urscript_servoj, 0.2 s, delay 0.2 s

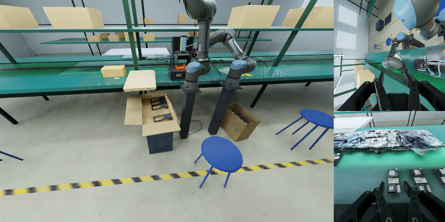R joints -76 -147 -75 -6 79 13, 918 -178 751, 70 -5 -71, -6 -100 0, 62. L joints -62 -101 -31 -180 54 226, 372 92 1393, -22 -75 -62, -1 64 -77, 62. Camera -926 608 1254, 77 -13 -63, -17 -99 0
servoj([-1.3209, -2.5702, -1.3036, -0.1011, 1.3733, 0.2226]) # right
rq_move(74) # right
servoj([-1.0775, -1.7544, -0.5424, -3.1335, 0.9494, 3.9490]) # left
rq_move(75) # left

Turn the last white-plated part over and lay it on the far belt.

servoj([-1.3185, -2.5246, -1.3328, -0.1177, 1.3717, 0.2244]) # right
rq_move(73) # right
rq_move(73) # left
